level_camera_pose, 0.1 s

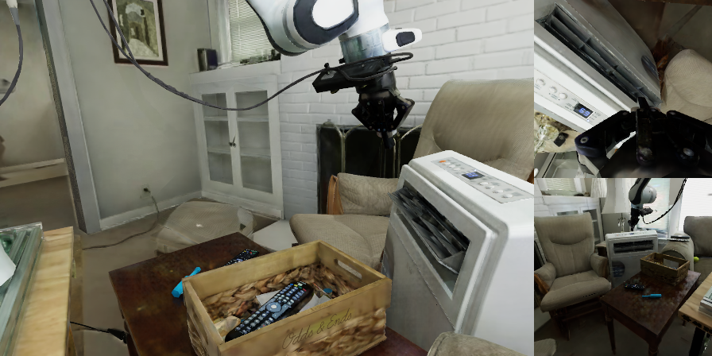R 241 106 661, 29 95 13, -60 7 80, 0. Camera 425, -1 24 97, 100 6 0
R560527415529595513440507580000

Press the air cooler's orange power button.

R570529421535592515444508583000
